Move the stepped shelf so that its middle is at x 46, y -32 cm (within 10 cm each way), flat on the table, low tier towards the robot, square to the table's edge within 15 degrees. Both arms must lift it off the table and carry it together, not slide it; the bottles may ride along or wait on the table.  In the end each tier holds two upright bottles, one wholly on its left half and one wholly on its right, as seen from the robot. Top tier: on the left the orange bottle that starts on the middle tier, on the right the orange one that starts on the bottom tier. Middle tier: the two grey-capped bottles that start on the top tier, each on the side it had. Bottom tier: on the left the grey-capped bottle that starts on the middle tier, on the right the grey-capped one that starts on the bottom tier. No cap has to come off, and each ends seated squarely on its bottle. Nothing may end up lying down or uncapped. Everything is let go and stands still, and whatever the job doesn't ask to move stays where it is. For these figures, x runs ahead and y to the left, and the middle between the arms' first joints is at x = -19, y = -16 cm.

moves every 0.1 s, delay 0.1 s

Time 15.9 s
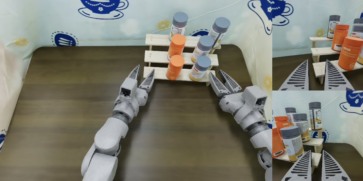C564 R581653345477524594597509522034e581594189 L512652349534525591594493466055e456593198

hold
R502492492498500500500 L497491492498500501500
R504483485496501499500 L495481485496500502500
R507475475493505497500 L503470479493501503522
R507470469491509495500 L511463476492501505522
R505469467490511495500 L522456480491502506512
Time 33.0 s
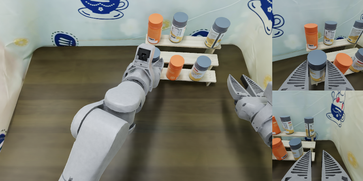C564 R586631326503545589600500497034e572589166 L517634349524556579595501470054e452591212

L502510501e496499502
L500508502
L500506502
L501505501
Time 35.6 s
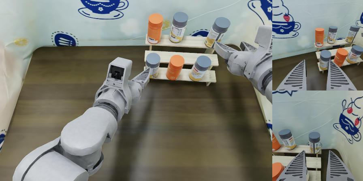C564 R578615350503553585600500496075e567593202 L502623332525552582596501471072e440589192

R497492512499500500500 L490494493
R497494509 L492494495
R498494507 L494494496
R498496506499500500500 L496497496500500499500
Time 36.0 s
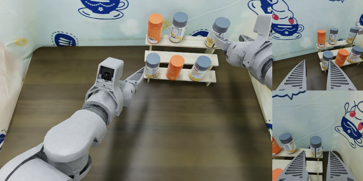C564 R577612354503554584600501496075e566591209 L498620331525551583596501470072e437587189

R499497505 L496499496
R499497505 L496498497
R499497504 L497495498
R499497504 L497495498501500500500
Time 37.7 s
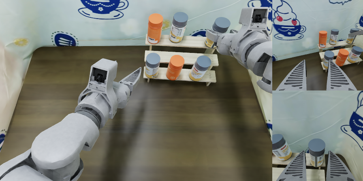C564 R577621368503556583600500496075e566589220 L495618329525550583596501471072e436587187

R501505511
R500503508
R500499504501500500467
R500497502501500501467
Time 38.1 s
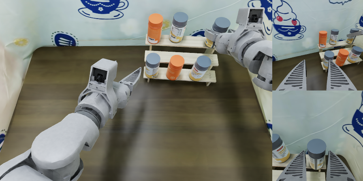C564 R577623371503556583600500496075e566588221 L495618329525550583596501471072e436587187

R500497502501500501484
R500497502501500500489
R499497502501500500489
R499498501500500500489
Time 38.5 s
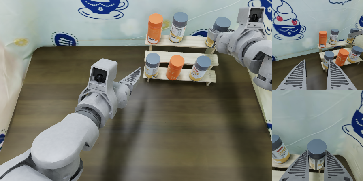C564 R577623371503556583600500496053e566588221 L495618329525550583596501471072e436587187

R499495500
R499491500
R499487500
R499484500
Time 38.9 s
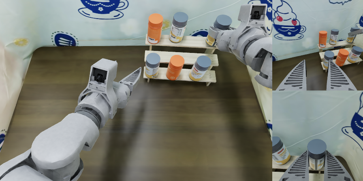C564 R577620372503555583600500496053e566588222 L495618329525550583596501471072e436587187

R499489500
R500496499
hold
hold
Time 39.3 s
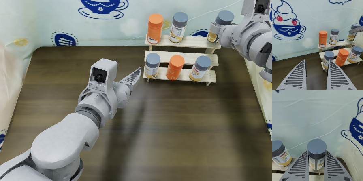C564 R577617372503555583600501496053e566587224 L495618329525550583596501471072e436587187

R500502499
R500502499
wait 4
R499500491
R499500483
R498505473
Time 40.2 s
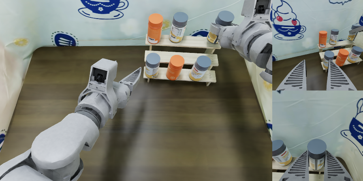C564 R577616371503555583600500496053e566588223 L495618329525550583596501471072e436587187

R498510466
R498519470
R499524477
R499515488
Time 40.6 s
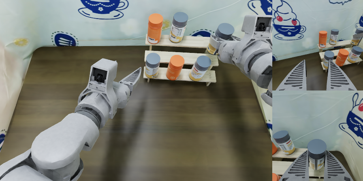C564 R575621359503556583600500496053e565591212 L495618329525550583596501471072e436587187

R500513497
R501513503
R501515503
R502512502
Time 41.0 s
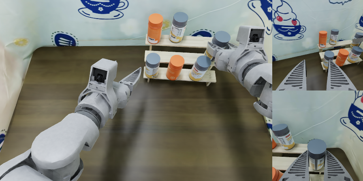C564 R575627358503556583600500496053e565591208 L495618329525550583596501471072e436587187

R502507501
R502506501
R502506501
R502506500e506502497
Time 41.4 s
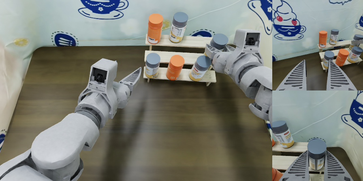C564 R575630358503556583600500496053e565592207 L495618329525550583596501471072e436587187

R503506500e506502497
R502506500
R500506500
R500503500501500501520
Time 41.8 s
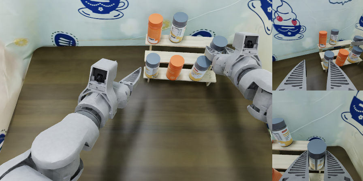C564 R576632358504556583600500496053e567592207 L495618329525550583596501471072e436587187

R500501501501500501520
R500500501501500500516
hold
hold
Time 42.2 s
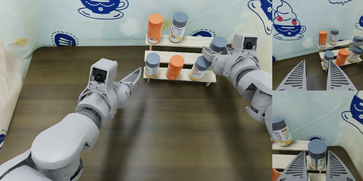C564 R575633358503555583600500496071e567592206 L495618329525550583596501471072e436587187

hold
hold
hold
hold
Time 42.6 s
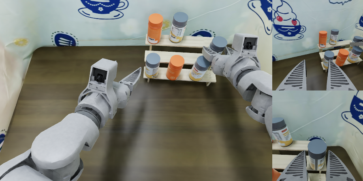C564 R575633358503555583600500496071e567592205 L495618329525550583596501471072e436587187

R500494490
R499488481
R497482468
R496479461
R487485462499499500505
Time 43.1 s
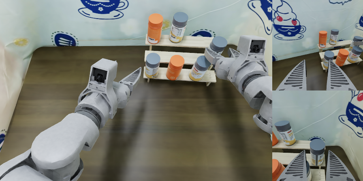C564 R575626350503554584600500496071e566593199 L495618329525550583596501471072e436587187

R480492467499497500505
R479496472500497500500
R478498475500497500500
R474500476501497500500
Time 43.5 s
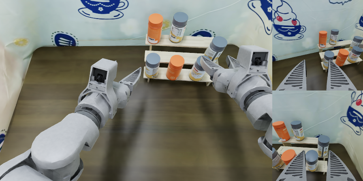C564 R568622340500554584600501499075e565592189 L495618329525550583596501471072e436587187

R473499477501496500500
R484500485
R483506493501498500500
R476510496502497500500
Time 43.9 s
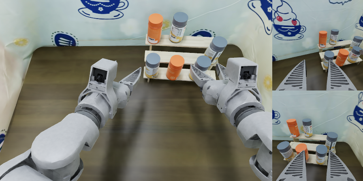C564 R557622331496553585600501504075e565591180 L495618329525550583596501471072e436587187

R473513495501496500500
R481510497501497499500
R485509500501498499500
R488509501500498500500
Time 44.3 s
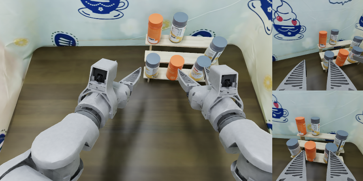C564 R547626330492552585600501509075e565590176 L495618329525550583596501471072e436587187

R490508502
R491505503501498500500
R492502503
R494502502
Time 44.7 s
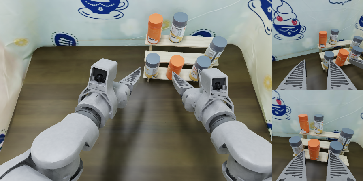C564 R544630330490552585599501511075e565590176 L495618329525550583596501471072e436587187

R494502502
R496502503
R496501503501499500500
R496500503
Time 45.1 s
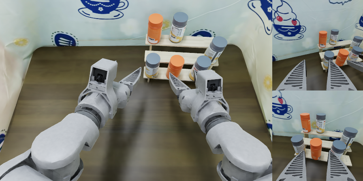C564 R542631330489551585599501512075e565590176 L495618329525550583596501471072e436587187

R496499502
R498498502
R500498502
R500498502
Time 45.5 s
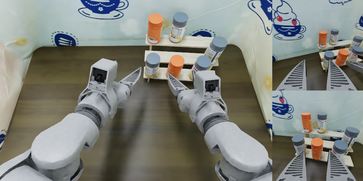C564 R541632331489551585599501513075e565590176 L495618329525550583596501471072e436587187

R500498502
R500498502
R500498502
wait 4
R499505509
R498510517
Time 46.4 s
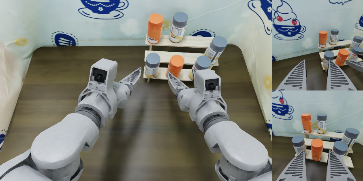C564 R540632332489551585599501513075e565591177 L495618329525550583596501471072e436587187

R499513524
R498514527
R497514525
R497512522
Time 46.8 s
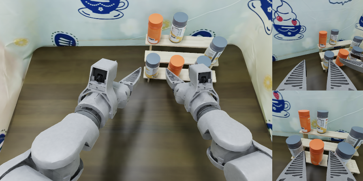C564 R540638340489551585599500513075e564592185 L495618329525550583596501471072e436587187

R498506513
R499504510
R499507510
R500505507500500501466
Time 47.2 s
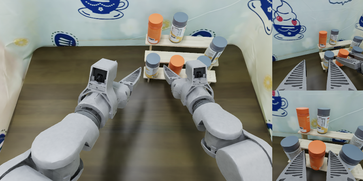C564 R539641345489551585599500513075e563592189 L495618329525550583596501471072e436587187

R500501503500500501466
R500499501500500501483
R500500500500500500489
R500500500500500500489
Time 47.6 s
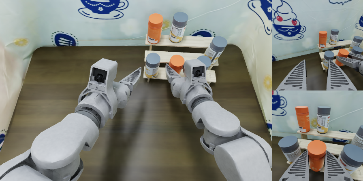C564 R539642346489551585599500513054e563592191 L495618329525550583596501471072e436587187

R500500500500500500489
R500495500
R500491500
R500487500
R500485499
R499490499
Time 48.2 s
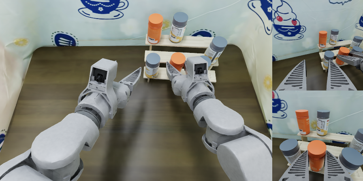C564 R539638347489551586599501513054e563592191 L495618329525550583596501471072e436587187

R499497499
hold
hold
hold
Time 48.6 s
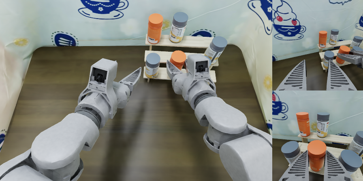C564 R539636347488551585599501513054e563592191 L495618329525550583596501471072e436587187

hold
hold
R500491499
R500481498
R506469503500501500490
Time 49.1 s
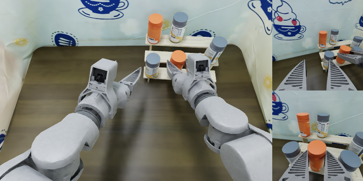C564 R539634346489551585599500513054e563592192 L495618329525550583596501471072e436587187

R511463507
R519469518500502500490
R523480525500503501490
R518487523
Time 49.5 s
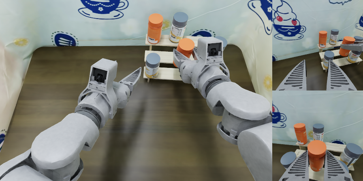C564 R543623349490551585599500511054e562592196 L495618329525550583596501471072e436587187

R516491523500501501490
R520493526500501500490
R519494524
R519493524500502500490
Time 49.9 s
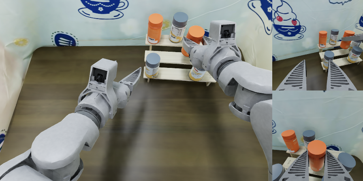C564 R551619359493551586600501508054e563591207 L495618329525550583596501471072e436587187

R522493526
R518493523e510497523
R516494521501501500490
R516496519
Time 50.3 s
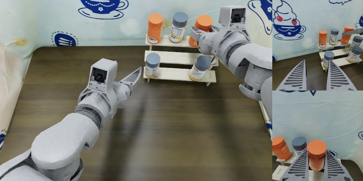C564 R559617369494551586600500506054e565590217 L495618329525550583596501471072e436587187

R513495515
R508501511500501501490
R505508507
R503509506
